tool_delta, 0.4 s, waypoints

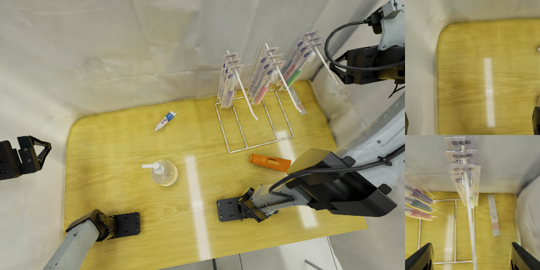R 333 377 302, -15 77 62, 98 2 21, 62. L -384 396 99, -10 86 49, 99 2 16, 98. Camera 723, -1 95 32, 100 1 0

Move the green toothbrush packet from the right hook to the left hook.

R501504501501499499499
